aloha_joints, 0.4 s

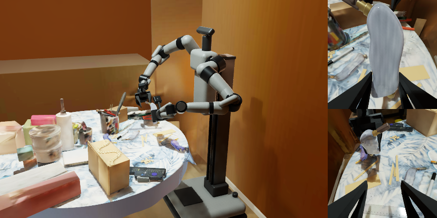R joints -49 58 -74 -105 48 -7 -38, 389 -21 172, 6 91 -42, 99 -12 -12, 55. L joints 16 61 7 -132 22 13 -70, 368 121 139, 4 -85 -52, -100 -5 1, 41. Camera 908 1767 825, -32 -88 -34, -94 34 0
[0.284, 1.056, 0.118, -2.312, 0.390, 0.224, -1.213, 0.45, -0.861, 1.020, -1.292, -1.827, 0.839, -0.115, -0.657, 0.61]

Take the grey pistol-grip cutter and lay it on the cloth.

[0.223, 1.198, 0.102, -2.348, 0.236, 0.351, -1.212, 0.00, -0.985, 0.871, -1.309, -1.818, 0.853, 0.269, -0.510, 0.63]
